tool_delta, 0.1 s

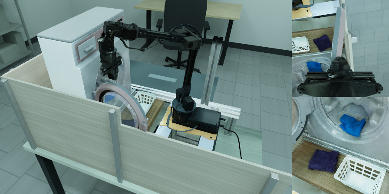R -107 378 610, -2 100 -1, -50 -2 -86, 0. Camera 752, 0 60 80, 100 0 0

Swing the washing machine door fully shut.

R501516509502502492500
